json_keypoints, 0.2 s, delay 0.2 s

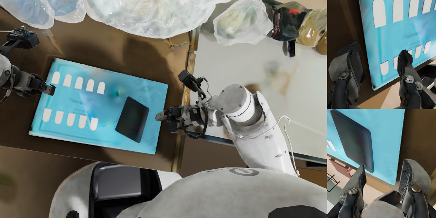R 272 -52 48, 2 54 -84, -25 -81 -53, 49. L 362 281 45, -1 -52 -86, -25 -83 50, 49. Camera 148 199 852, 18 -29 -94, -6 -96 29
{"right": {"points": [269.5, -116.5, 149.3, 280.6, -23.9, 66.3, 263.2, -80.0, 30.1]}, "left": {"points": [363.2, 342.7, 147.9, 352.9, 252.5, 62.2, 370.3, 309.3, 27.8]}}

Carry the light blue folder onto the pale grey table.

{"right": {"points": [267.4, -115.8, 133.0, 278.0, -23.4, 49.9, 260.7, -78.8, 14.1]}, "left": {"points": [360.3, 341.1, 130.4, 349.7, 251.2, 44.6, 367.0, 307.5, 10.4]}}
